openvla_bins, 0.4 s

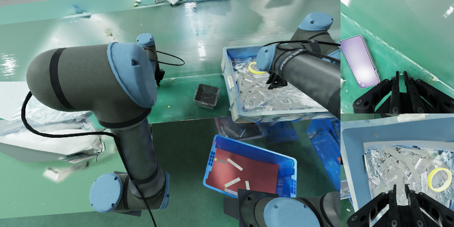R 479 -138 762, 7 46 89, 3 -89 46, 29. L -82 -167 947, 7 45 89, 78 -59 23, 18. Camera 775, -7 -45 -89

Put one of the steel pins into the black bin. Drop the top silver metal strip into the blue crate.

129 136 141 141 145 125 82 128 128 127 128 128 128 52
